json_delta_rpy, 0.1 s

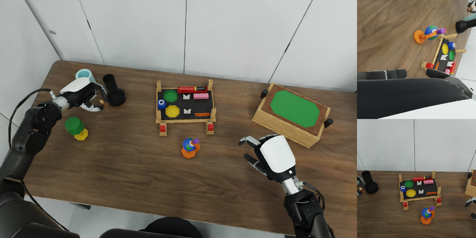R 341 -176 142, 23 65 -72, 60 49 63, 32, tips -56 127 170, -53 177 166, -39 119 98, -57 126 97, -77 128 95. L 476 324 92, -5 -69 -73, 97 -21 12, 18, tips 55 135 169, 51 174 162, 41 124 102, 57 127 101, 77 129 98. Camera 37 -9 846, 48 6 -88, 13 -99 0

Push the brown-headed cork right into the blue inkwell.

{"right": {"position": {"x": 5.0, "y": 16.2, "z": 7.7}, "rotation": {"roll": 2.5, "pitch": -2.2, "yaw": 0.5}, "grip": 0.41}, "left": {"position": {"x": -3.7, "y": -20.5, "z": 9.0}, "rotation": {"roll": -6.3, "pitch": 0.1, "yaw": -1.0}, "grip": 0.00}}
